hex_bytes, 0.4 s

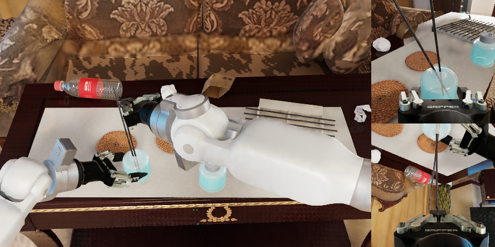R -154 635 675, -57 42 71, -77 1 -63, 2. L -141 851 666, 71 50 50, 58 0 -82, 68. Camera 886, -2 72 69, 100 2 0

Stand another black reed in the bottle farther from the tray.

800800800800800800D90800800800800800800706
